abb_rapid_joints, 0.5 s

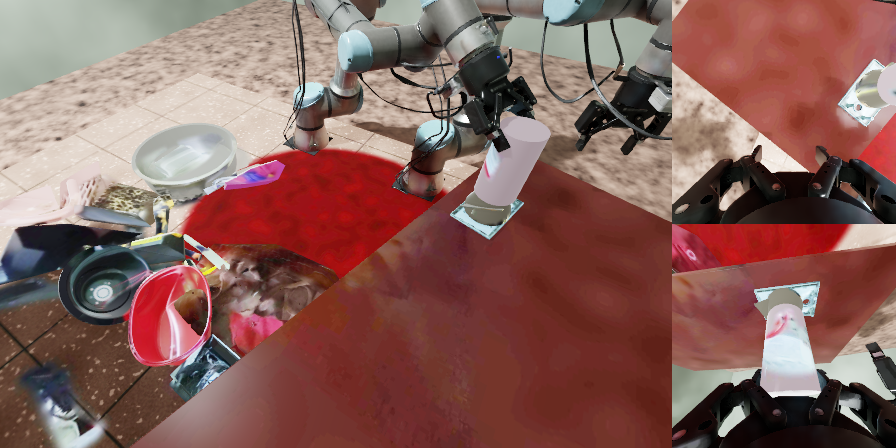R joints 140 -73 75 -145 -75 -10, 346 482 471, 29 75 -60, -93 38 2, 84. L joints 140 -102 90 -78 -89 -153, 151 640 391, -1 0 -100, 39 -92 -1, 87. Camera 957 468 822, -56 -35 -75, -53 85 0
T_ROB_R: MoveAbsJ [140.2,-72.7,75.3,-144.6,-75.0,-9.5], vmax, fine, tool0;
T_ROB_R: g_MoveTo 84.5;
T_ROB_L: MoveAbsJ [139.8,-101.8,90.5,-78.5,-89.5,-152.9], vmax, fine, tool0;
T_ROB_L: g_MoveTo 86.9;

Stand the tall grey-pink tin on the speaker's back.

T_ROB_R: MoveAbsJ [140.2,-72.7,75.3,-144.4,-75.0,-9.5], vmax, fine, tool0;
T_ROB_R: g_MoveTo 87.6;
T_ROB_L: g_MoveTo 87.6;
